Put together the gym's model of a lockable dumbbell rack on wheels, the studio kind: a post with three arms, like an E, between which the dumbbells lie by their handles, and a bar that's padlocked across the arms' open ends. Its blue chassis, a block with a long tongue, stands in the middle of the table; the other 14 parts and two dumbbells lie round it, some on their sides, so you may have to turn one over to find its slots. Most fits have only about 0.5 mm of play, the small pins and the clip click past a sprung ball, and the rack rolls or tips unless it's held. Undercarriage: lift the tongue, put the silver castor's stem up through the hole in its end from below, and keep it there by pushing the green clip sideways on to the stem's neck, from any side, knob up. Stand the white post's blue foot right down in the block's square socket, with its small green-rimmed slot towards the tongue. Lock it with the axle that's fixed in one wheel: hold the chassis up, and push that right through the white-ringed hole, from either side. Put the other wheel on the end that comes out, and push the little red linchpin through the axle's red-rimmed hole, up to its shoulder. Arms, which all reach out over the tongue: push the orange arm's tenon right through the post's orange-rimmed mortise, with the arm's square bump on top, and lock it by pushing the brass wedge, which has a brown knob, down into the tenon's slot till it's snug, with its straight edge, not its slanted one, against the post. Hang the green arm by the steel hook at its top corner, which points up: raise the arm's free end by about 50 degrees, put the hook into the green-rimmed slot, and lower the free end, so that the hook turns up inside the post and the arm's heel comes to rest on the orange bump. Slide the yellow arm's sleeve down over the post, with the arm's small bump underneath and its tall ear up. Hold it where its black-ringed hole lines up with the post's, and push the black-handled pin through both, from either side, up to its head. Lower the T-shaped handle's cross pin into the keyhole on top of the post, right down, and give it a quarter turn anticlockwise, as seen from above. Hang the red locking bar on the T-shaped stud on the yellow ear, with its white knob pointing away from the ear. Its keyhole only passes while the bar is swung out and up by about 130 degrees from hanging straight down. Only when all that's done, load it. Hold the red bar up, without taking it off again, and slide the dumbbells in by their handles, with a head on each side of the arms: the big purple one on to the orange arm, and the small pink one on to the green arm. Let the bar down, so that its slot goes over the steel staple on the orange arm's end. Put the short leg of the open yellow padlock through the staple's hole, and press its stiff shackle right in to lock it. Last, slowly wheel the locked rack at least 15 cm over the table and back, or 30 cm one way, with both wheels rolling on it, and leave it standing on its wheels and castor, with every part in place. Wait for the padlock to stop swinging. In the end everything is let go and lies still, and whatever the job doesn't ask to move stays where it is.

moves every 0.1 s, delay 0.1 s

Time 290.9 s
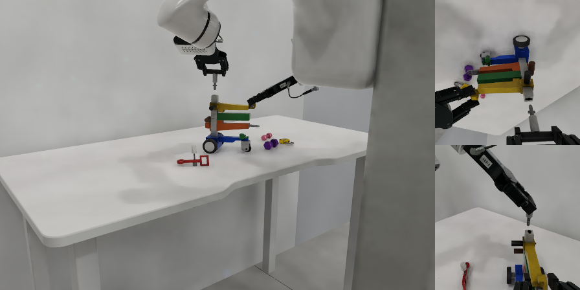C515 R526544530416549523526500596030e647496493 L500524536519571567404499529049e491494437

Le496498497
Le496498497
hold
hold
hold
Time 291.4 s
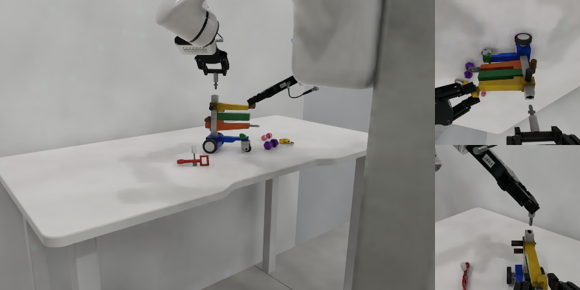C515 R526544530416549523526500596030e647496493 L500523537520571568404499528049e491494437

L499503500501499501490
L499506500
L501508499501499501490
L500507499
L501507499e496499492
L500504499e494497494
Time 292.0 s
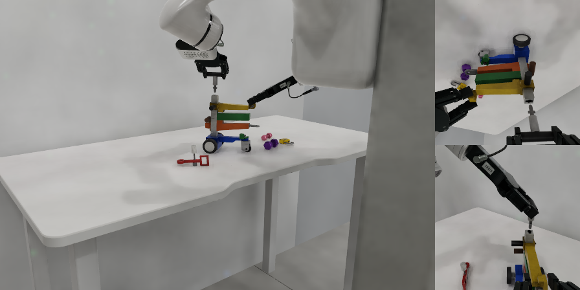C515 R526544530416549523526500596030e647496493 L500526537517570569404497527049e492495436

L498502499
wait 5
L500501499
L500503499
L500504499
L500504500e496498496
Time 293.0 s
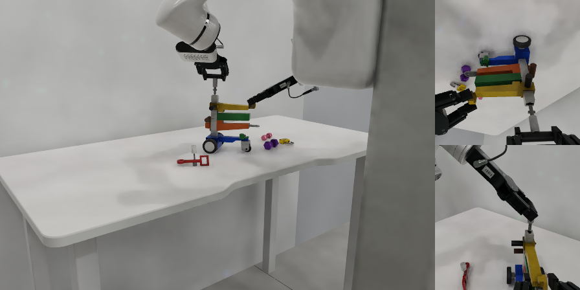C515 R526543530416549523526500596030e647496493 L500527537517570569404497527049e491494434

L501504500e495497496
L499503500
L499503500
L500502500
hold
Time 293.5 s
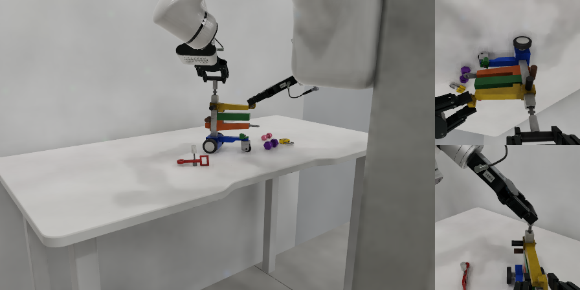C515 R526543530416549523526500596030e647496493 L500529537517570569404497527049e490494433

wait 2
L500503500
L500505500
L500507500
L500507500
L500505500
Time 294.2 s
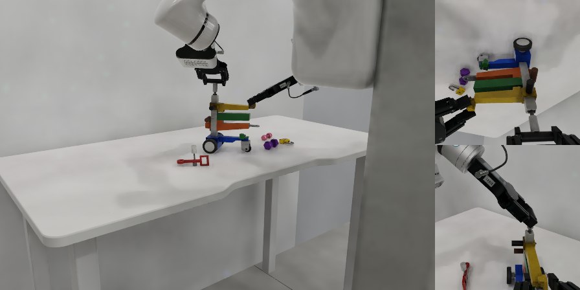C515 R526543530416549523526500596030e647496493 L500531537517570569404497527049e490494432

L500505500
L500506500e497498496
L500505500e495497496
hold
hold
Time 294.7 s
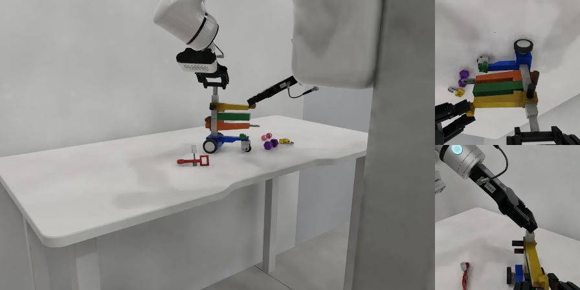C515 R526543530416549523526500596030e647496493 L500533537517570569404497527049e490494431

hold
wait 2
L500501499500496500490
L500500499500493501490
L501500500500489501490
L501500501501485501490
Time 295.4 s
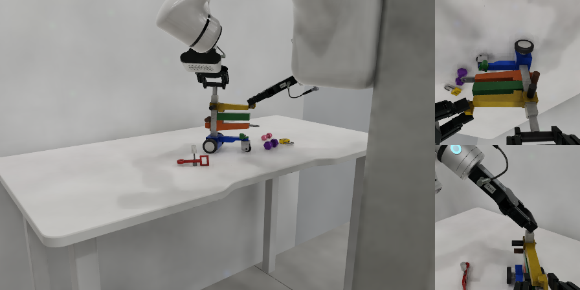C515 R526543530416549523526500596030e647496493 L500533537512570570402497519049e493496431

L502500501501484502490
L502500500501484502490e518509503
L502500500501484502490e515506504
L500500499501484503490
L500500499500483502490
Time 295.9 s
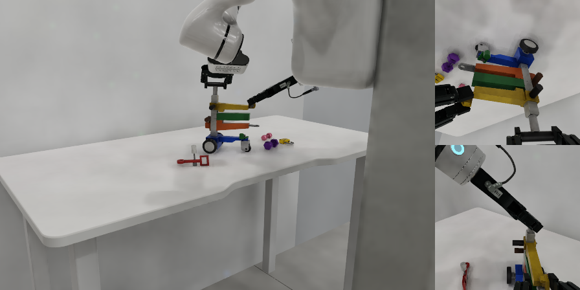C515 R526543530416549523526500596030e647496493 L500533537488569572401494489049e502501433

L501500500500483501490e521504515
L502500500500483501490e504498518
L502500500500485502490
L502500500500485503490
L501500500500484502490e488484535
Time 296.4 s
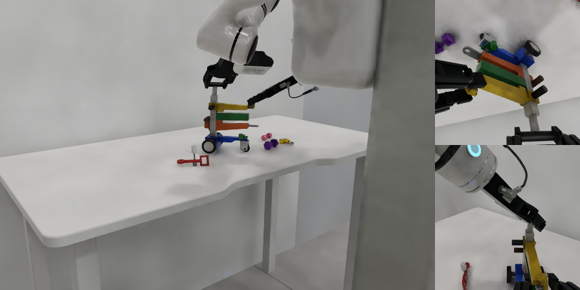C515 R526543530416549523526500596030e647496493 L500533537463567564411493455049e508500444

L501500501499485503490e488478541
L501500501499485503490
L502501500499485503490
L503501499499485503490
L504501499498486502490
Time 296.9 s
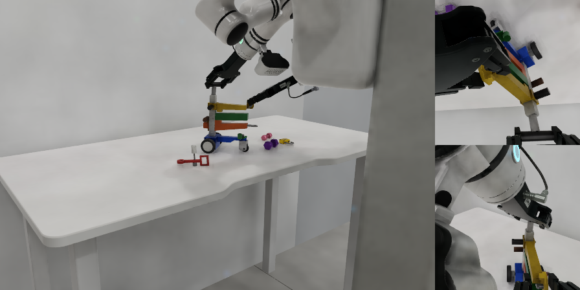C515 R526543530416549523526500596030e647496493 L499533538444565552428493431049e506490461

L504501499498486502490
L504501499497492502490e510473526
L504501499497500501490e504488510
L502502498
L501502498
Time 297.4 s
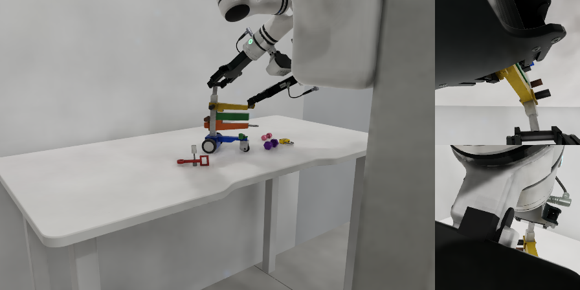C515 R526543530416549523526500596030e647496493 L500533538436564542439491421049e509478474

L501502498
L501502498
L501502498
L501502498
L501502498
L501501498
L501501499
L500502499
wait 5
R505497503 L500501499499500500514
R511494505 L500501499499500500511
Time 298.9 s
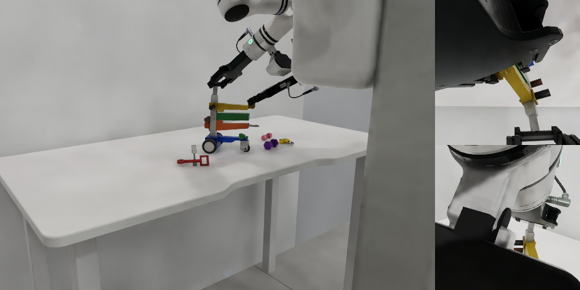C515 R526543531416549523526500596030e647495496 L500533538436564542439490421050e509478474

R512494512500494500500 L501501500500499500508
R510495518500488500500 L501497504e497487508
R508496525502483500500 L501497504498500495500e490479510
R507496526502481500500 L498496504493500491500
R501497530503480499500 L497497502492497488500
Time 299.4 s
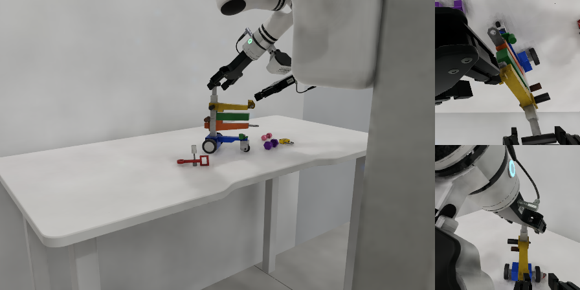C515 R531541537413548507509502600030e653483525 L501534537439569538439489422059e507474476

R494497533503480498500 L498499501491497487500
R493495522504487499500 L499499501495498492500e490481506
R492494519505487501500 L499498502496498493500e491480506
R495499515501487500500 L500498502494499492500
R494497520504486500500e472491510 L498497502495497492500
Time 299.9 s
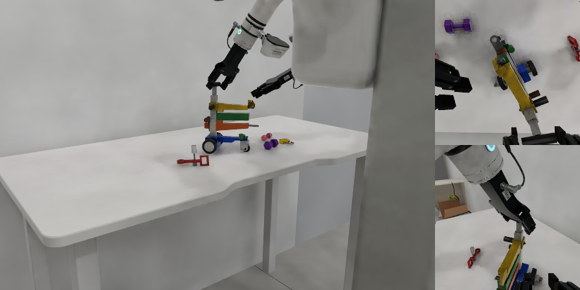C515 R530541548414549485484503599030e632456559 L500534537452584527438489422059e502467478

R495497509502491501500e490502502 L501499501497498495500
R497500507502494501500 L501498501498498496500
R497500507500494501500 L501499501498499496500
R496500508501494501500 L500498501498498496500e497486504
R497500506501494500500 L501499501498498497500e498486504
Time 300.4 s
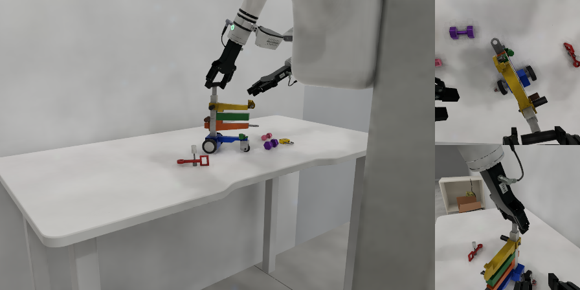C515 R528540555417549474470500596030e623455561 L500534537459589520438490422059e501464479

R498500505500494500500 L500497502499498497500
R497500506500495501500e495512498 L501498501498499497500
R497500505500495501500e495514497 L501498501498498497500
R499500504500497500500 L502498501
R499500502 L502498501
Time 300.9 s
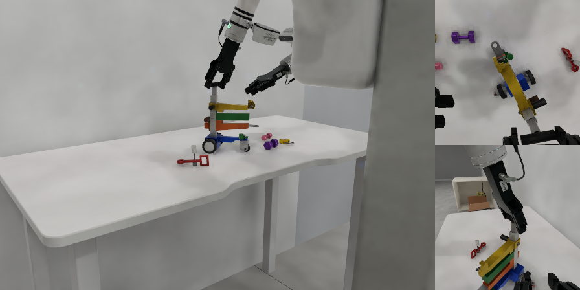C515 R527540558419549467462500593030e619459561 L499534537464592516439489422059e500460480

L502498501
L501498501501499500460
L501499501501499500460
L501499500500499500460
L501499500500500500460
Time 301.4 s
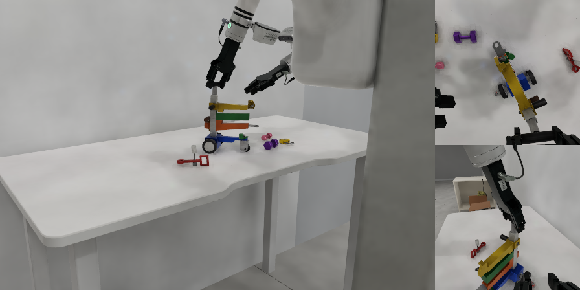C515 R527540558419549466462500592030e618460561 L500533538464592516439490421050e500460480

L500500500500500500460
hold
hold
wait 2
L500500500500496500490
L500500500500492500490
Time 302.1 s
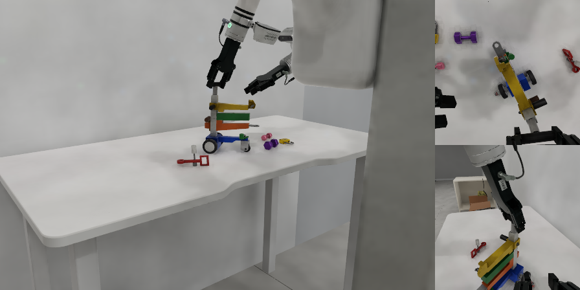C515 R527540558419549466462500592030e618460561 L500533538464592516440490420050e501459481

L503501500500488500490
L504501499500485501490
L504501499500484501490
L504501499500484500490
L504501499500487500490
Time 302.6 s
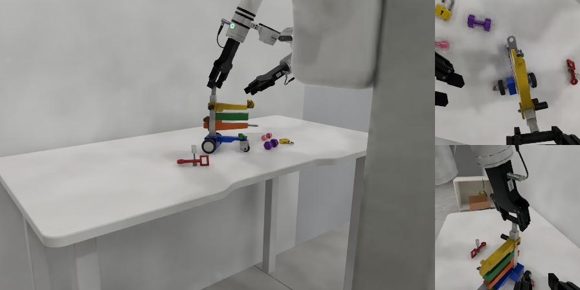C515 R527540558419549466462500592030e618460561 L499534538460591507463491407050e509457484

L505501499500491500490
L505501500500496500490
L504501500
L504501500
L503501499
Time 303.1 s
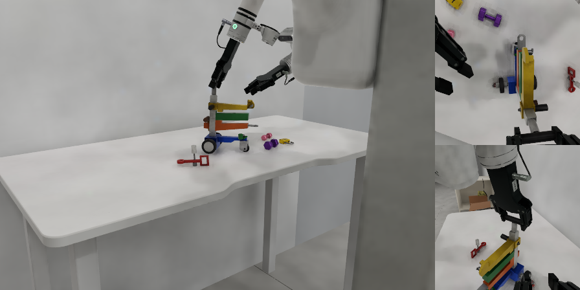C515 R527540558419549466462500592030e618460561 L499533538459591502474491404050e515455486

L503501499
L502501499
hold
hold
hold
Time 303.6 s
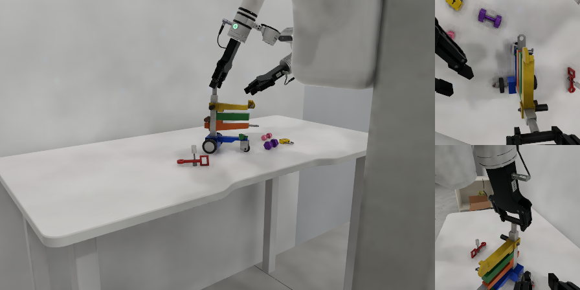C515 R527540558419549466462500592030e618460561 L500533538459591503474491404050e515456486

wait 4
L501501500500500500514
L501501500500500500512
L501501500500500500510
L498499501
L498499501
